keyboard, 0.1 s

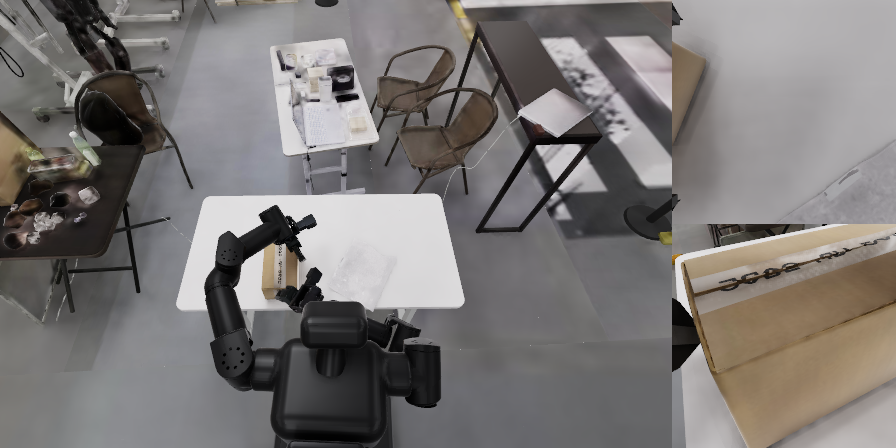R -233 1283 533, -66 68 33, 60 74 -31, 0. L -165 1293 735, 25 97 -3, 43 -13 -89, 107. Camera 1359, 0 83 57, 100 1 0

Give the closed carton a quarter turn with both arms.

R> a3 L> s1 e1
